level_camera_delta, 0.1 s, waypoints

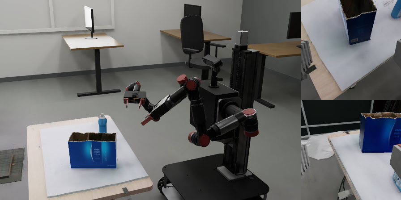R -106 733 1898, -6 17 -98, -100 -3 6, 70. L -23 650 1491, -73 67 15, 23 4 97, 70. Base. Camera 939, 0 34 94, 100 0 0

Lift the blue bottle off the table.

R497498500503496499500 L495497505499501495500
